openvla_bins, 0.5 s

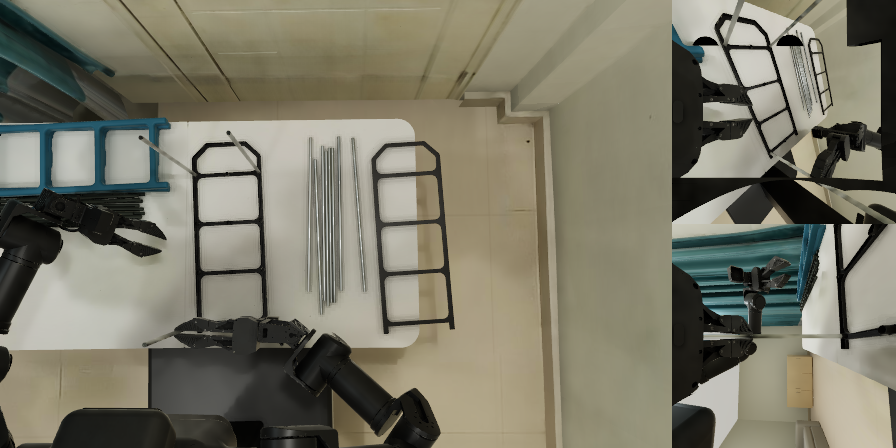R -346 242 1209, -100 -4 1, -4 100 -8, 8. L -432 46 1305, 66 31 69, -36 93 -8, 26. Camera 1434, 0 -9 -100

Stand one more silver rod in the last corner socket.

128 128 129 128 128 127 64 128 128 128 128 128 128 65
